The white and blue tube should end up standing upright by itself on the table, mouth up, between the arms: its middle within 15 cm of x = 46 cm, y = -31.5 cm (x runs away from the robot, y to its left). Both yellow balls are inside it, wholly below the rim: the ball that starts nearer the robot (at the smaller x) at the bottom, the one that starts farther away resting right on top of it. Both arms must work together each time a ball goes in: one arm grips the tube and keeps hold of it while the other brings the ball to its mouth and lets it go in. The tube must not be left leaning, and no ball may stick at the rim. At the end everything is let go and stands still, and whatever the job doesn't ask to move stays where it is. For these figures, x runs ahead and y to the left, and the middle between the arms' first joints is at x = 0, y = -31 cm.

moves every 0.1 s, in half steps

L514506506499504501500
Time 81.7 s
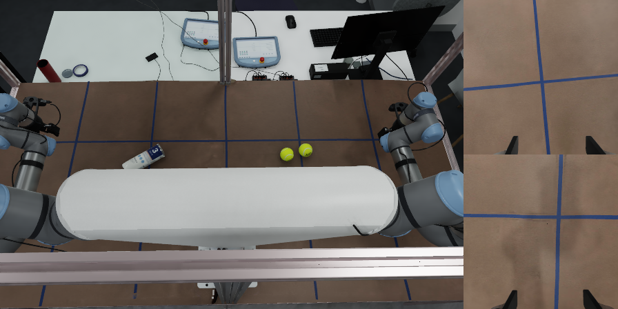C564 R693848431496600493600504505087 L300832434502599513600499491087

L553520525494514505500
L614542549485530511500
L691570571480550516500
L769598578472568520500
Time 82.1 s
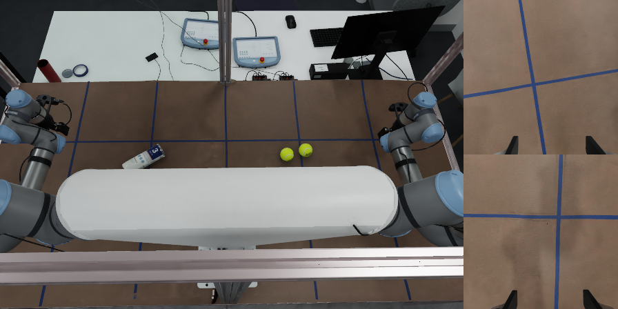C564 R693848431496600493600504505087 L311837439500600508598502480087

L731584561478558518500
L784602544474568519500
L714576525483550514500
L772594504478562515500
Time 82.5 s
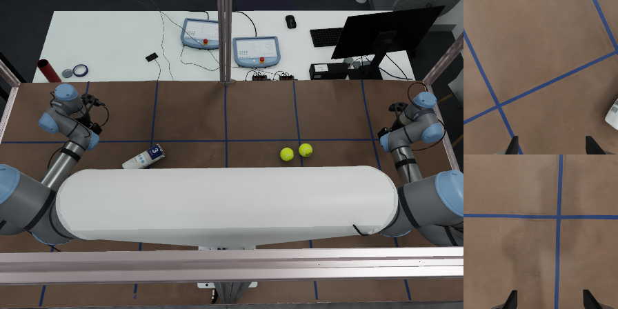C564 R693848431496600493600504505087 L342848446493600498589506455087

L710572496483548511500
L766588474480560511500
L706566475484546506500
L749578451481554506500
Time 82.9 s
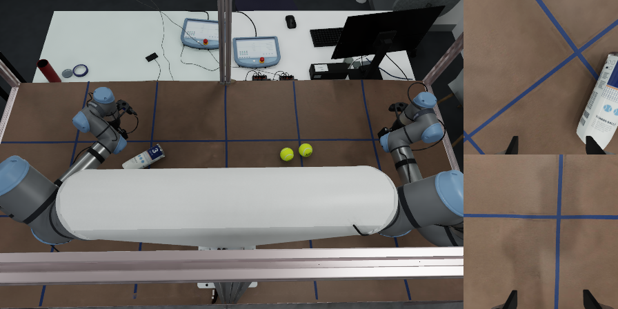C564 R693848431496600493600504505087 L370858444487599493577505436087

L690558457486542505500
L717564437484548506500
L714560427486546505500
L687550430487540504500
